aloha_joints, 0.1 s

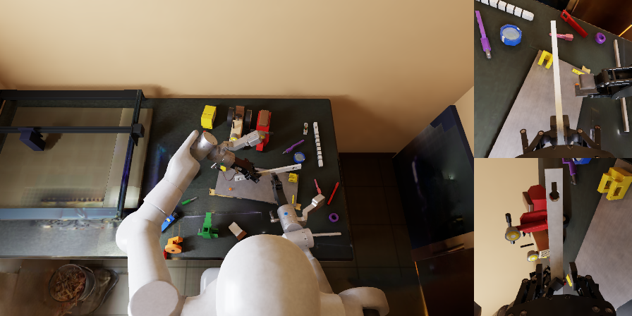R joints -19 5 -21 -119 87 -9 -30, 443 -81 121, 91 19 -36, -35 -8 -93, 35. L joints -56 20 59 -61 -28 40 -66, 473 -22 107, -11 -74 -66, -91 -19 36, 8. Camera 36 52 1191, 42 0 -91, 0 -100 0
[-0.969, 0.356, 1.028, -1.065, -0.482, 0.701, -1.144, 0.11, -0.336, 0.091, -0.371, -2.079, 1.512, -0.166, -0.530, 0.49]

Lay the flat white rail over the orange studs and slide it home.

[-0.989, 0.367, 1.068, -1.065, -0.531, 0.689, -1.121, 0.00, -0.324, 0.115, -0.383, -2.080, 1.529, -0.188, -0.535, 0.48]
